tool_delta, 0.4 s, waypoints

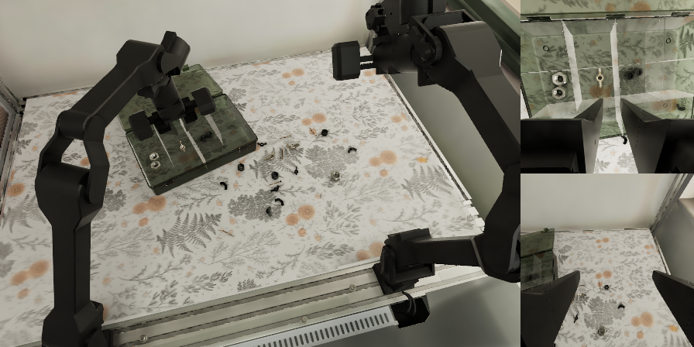R 206 422 533, -16 65 74, 98 1 20, 86. L -195 613 515, 2 99 17, 91 -9 41, 20. Camera 716, 0 84 54, 100 0 0

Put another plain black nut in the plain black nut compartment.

R500500500500500500500 L469550421493517517506
